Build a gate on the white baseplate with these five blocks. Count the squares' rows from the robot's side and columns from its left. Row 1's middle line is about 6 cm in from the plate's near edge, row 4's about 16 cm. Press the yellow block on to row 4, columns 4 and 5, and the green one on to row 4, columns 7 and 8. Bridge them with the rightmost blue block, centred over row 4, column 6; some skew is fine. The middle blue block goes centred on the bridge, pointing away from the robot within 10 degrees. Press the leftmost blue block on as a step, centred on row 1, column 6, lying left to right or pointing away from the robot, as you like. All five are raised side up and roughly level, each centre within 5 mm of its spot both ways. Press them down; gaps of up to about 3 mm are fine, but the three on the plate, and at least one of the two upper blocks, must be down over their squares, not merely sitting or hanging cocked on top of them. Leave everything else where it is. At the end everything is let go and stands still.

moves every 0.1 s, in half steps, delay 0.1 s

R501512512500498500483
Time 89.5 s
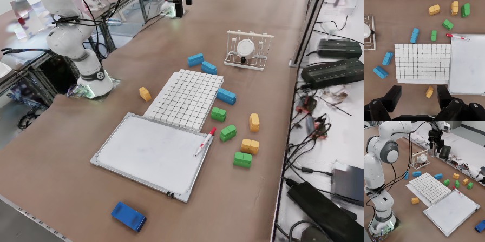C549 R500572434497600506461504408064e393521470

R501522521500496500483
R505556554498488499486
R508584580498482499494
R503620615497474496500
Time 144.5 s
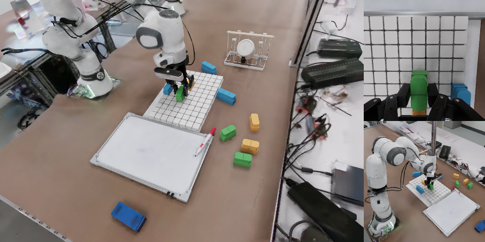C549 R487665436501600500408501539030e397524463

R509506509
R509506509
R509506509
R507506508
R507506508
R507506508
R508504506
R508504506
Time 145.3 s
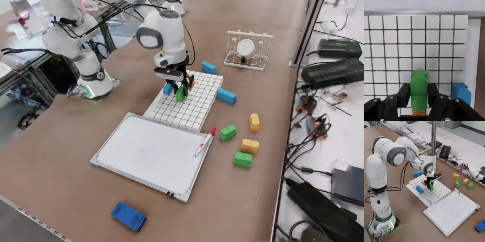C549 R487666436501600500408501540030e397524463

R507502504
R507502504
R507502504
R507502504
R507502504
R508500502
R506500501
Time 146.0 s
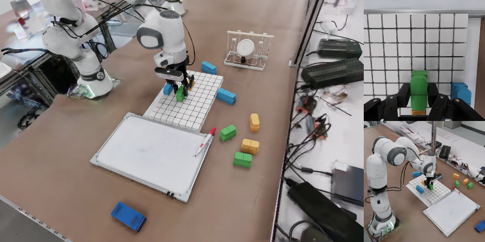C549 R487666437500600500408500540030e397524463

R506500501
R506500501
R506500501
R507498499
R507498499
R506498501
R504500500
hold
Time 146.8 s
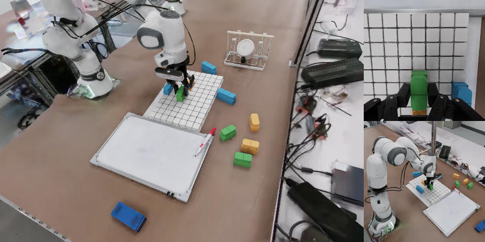C549 R488666437500600500408500540030e397524462

hold
R504502500
R505504498
R505506498
R504506500
R503506499
R503506499
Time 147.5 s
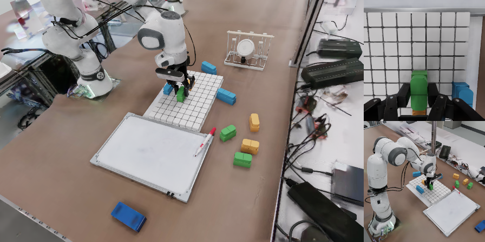C549 R488667437500600500408500540030e398525462

R503504499
hold
hold
hold
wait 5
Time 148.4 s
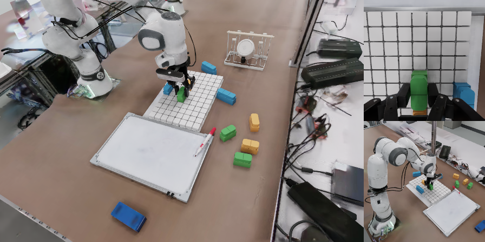C549 R489668437500600500408500540030e398525461

hold
hold
hold
R499496497
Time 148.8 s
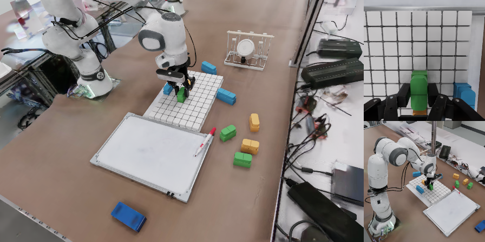C549 R489668437501600500408500540030e399525461

R499494497
R499494497
R498496499
R498496499
R498496499
R498496499
R498496499
R497496501
R497496501
R497496501
R497496501
R497496501
R497496501
R497496501
R496496500
R496496500
R496496500
R496496500
R496496500
R496496500
R496496500
R496496500
R496496500
R497498501
hold
R495502502
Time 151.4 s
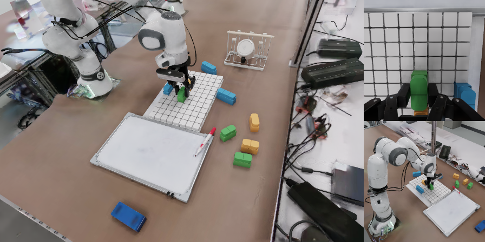C549 R489667436501600500408501540030e398525461

R495504502
R494506504
R494506504
R494502504
R494500504503500504490
R494502504
R494504504
R498506504
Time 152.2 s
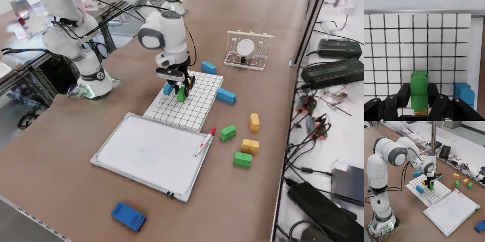C549 R489667436500600499408501540030e398525462

R498508504
R498508504
R498508504
R498508504
R498508504
R498508504
R501508503
R503506504
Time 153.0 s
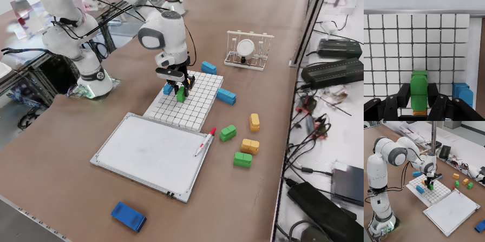C549 R488667436500600500408500540030e398525462

R504506502
R504506502
R504506502
R504506502
R504506502
R504506502
R504506502
R504504500
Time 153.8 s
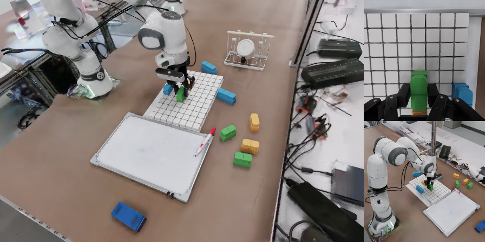C549 R488667437499600500408499540030e398525462

R504502500
R505500498
R504500500
R503500499
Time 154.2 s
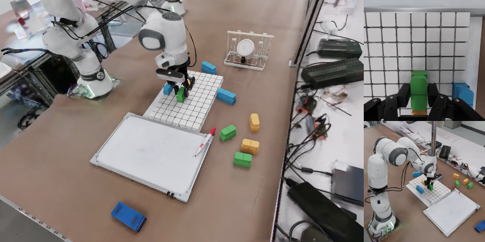C549 R488668437499600501408499540030e398525461

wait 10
R502508501
R503516499
R503516499
R503524499
R503530499
R503532499
R503538499
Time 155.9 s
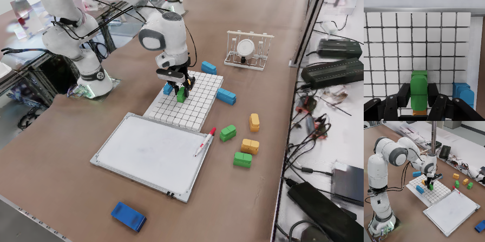C549 R488668437499600501408499540030e399525461

R503544499
R503546499
R503540499
R503536499
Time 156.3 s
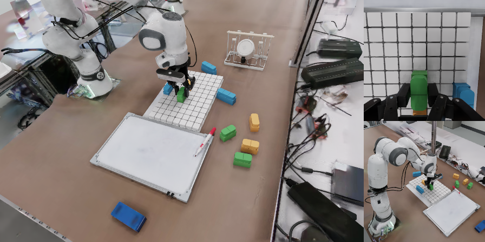C549 R488668437499600500408499540030e399525461

R502536501
R503536499
R502536501
R502536501
R502536501
R502536501
R501532498
R501516498
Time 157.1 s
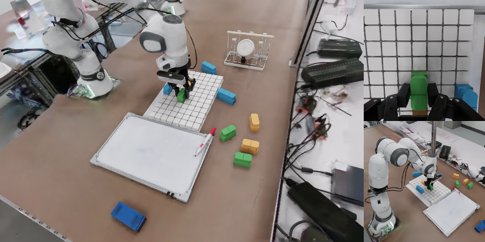C549 R489672437499600502408499539031e400526460

R501500498
hold
hold
R501498498498502499517
R501498498498502499517
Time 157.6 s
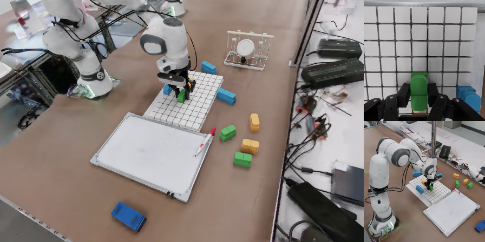C549 R489672437499600502408499539030e401527459

R501484498498502499517
R501466498496502498511
R504434496496500498505
R504406496
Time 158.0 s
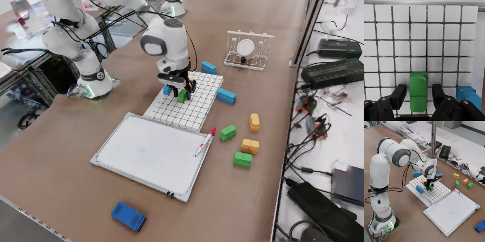C549 R489672437499600502408499539047e401527459

R514408498498486499500
R525418503497472501500
R555440507497450501500
R583458508499432502500
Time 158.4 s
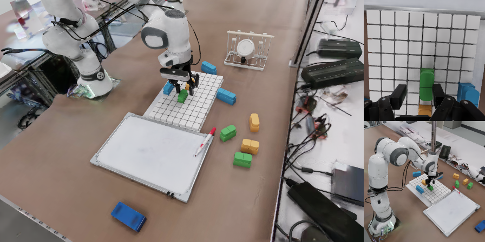C549 R494664436501600501404501529047e401527460

R614472505499418502500
R638484501501412503500
R651490496500408504500
R658492495500406504500
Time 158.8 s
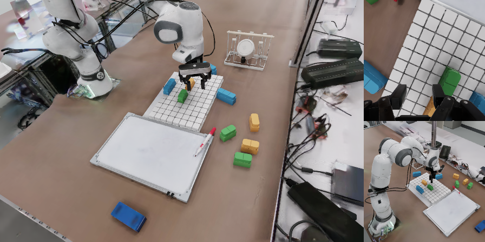C549 R511662437501600500401501486047e409532456

R652490495501408503500
R644486493501410503500
R622484493501420503500
R605480491499430502500
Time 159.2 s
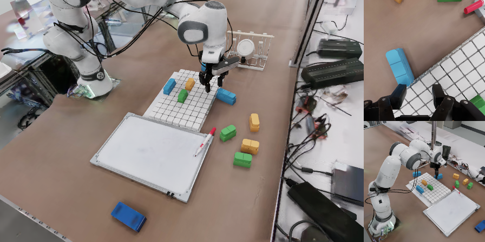C549 R531664437500600500418500443047e421544451

R577490493499448502500
R557498492500464500500
R534496494500478500500
R519492494499488502500
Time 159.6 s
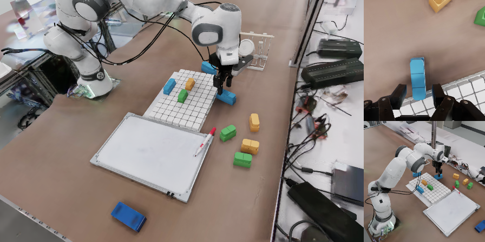C549 R540668437500600501432501427047e428553449

R510478494499494502500
R507468495
R504462496
R503460495
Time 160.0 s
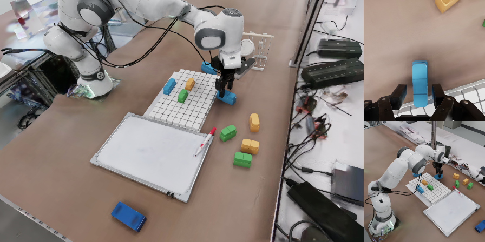C549 R541670437500600501433501426047e430556448

R502462496
R502462496
R501464498
R499464497
R500464496
R500464496
R500464496
R500462496
R500462496
R499466497
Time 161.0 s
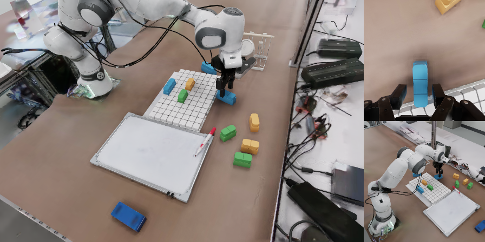C549 R542669437500600501433501426047e430556448

R497470496
R495474497
R495474497
R496474498
R496474498
R496474498
R496474498
R496474498
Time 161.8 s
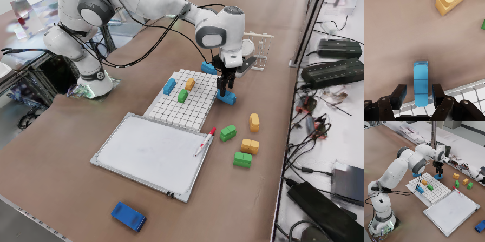C549 R542668437500600501433501425047e430556448

R496476496
R496480496
R493486496
R493490496
